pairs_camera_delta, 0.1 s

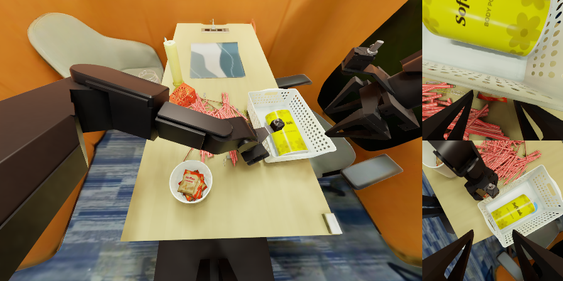R 262 -43 289, -36 34 87, 40 -78 47, 69. L 148 27 465, 47 26 84, 34 83 -45, 70. Base. Camera 444, 1 -51 -86

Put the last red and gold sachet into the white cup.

R: position x=+0 y=+0 z=+0 grip=-1 | L: position x=+1 y=+5 z=+5 rotation rx=+0.0 ry=+0.0 rz=+0.5 grip=+1 | base forward=+0 left=+0 turn_left=+0.0
